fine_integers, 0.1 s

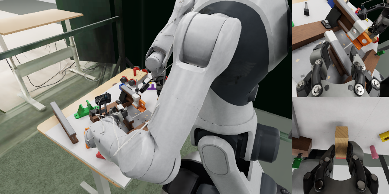R 260 -105 45, -26 -4 -96, 18 -98 0, 27. L 363 151 103, 37 -87 -31, -78 -48 41, 45. Camera -114 660 698, 44 -67 -60, -83 -55 0
25993,-10452,4506,30821,2733,-4132,2744,36259,15079,10266,18987,-7159,10127,4458

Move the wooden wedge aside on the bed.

26121,-10420,4218,30793,2899,-4060,0,36252,15073,10270,18985,-7161,10126,4518
